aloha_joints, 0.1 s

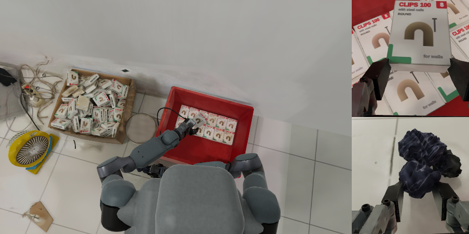R joints -32 78 -82 76 38 -7 12, 163 223 40, 10 73 -68, 99 -13 0, 34. L joints 44 -68 33 -72 -34 19 -6, 471 -48 64, 53 -48 -70, -67 -75 1, 63. Camera 60 45 1466, 31 2 -95, 7 -100 0
[0.765, -1.185, 0.568, -1.264, -0.592, 0.334, -0.105, 0.62, -0.550, 1.355, -1.436, 1.321, 0.668, -0.115, 0.202, 0.33]

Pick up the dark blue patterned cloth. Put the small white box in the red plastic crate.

[0.758, -1.202, 0.570, -1.228, -0.586, 0.308, -0.096, 0.22, -0.561, 1.361, -1.435, 1.294, 0.664, -0.103, 0.196, 0.00]
